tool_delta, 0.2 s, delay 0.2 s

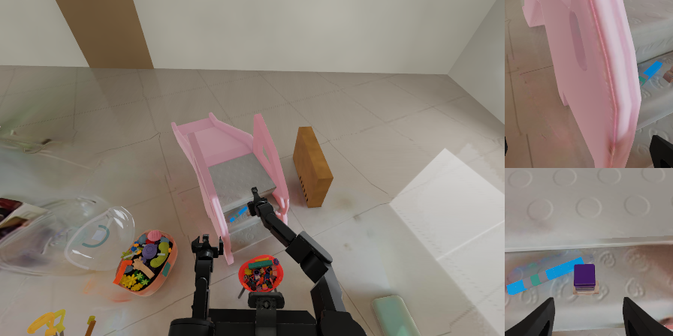R 24 1065 690, -28 70 65, 92 0 40, 49. L -194 1083 502, -2 36 93, 100 3 1, 99. Camera 1550, 1 75 67, 100 -1 0

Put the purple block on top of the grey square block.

R453497431503522498501
